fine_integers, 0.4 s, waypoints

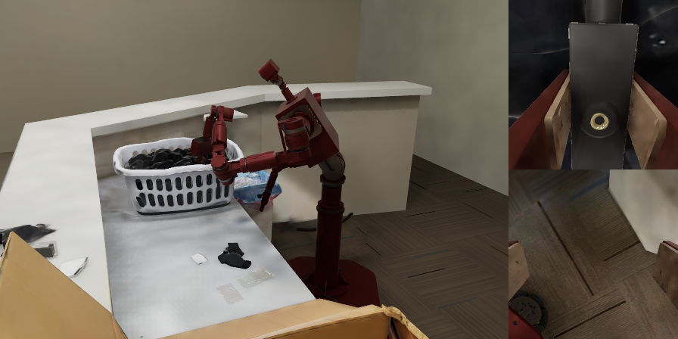R 415 -418 -266, 31 -1 -95, 0 -100 1, 74. L 634 176 221, 28 -16 -95, -52 -86 0, 25. Base. Camera 59 2149 933, 15 -93 -34, -99 -16 0
41508,-41755,-26616,30920,-43,4855,7400,63359,17582,22057,29077,-8083,4885,2533,0,0,0

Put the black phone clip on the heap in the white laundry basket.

41510,-41752,-26616,30916,-41,4866,7400,63389,17474,22084,29051,-8071,4904,4388,0,0,0
